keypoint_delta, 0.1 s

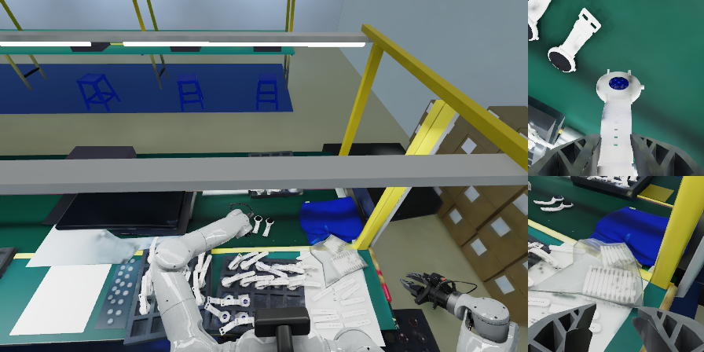R 551 905 357, -41 57 71, 85 -3 52, 32. L -109 1034 701, -6 81 59, -82 29 -48, 19. Camera 1178, 1 71 71, 100 -1 0

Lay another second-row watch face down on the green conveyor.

R500500500504500502496500498 L487542547506461547478475523
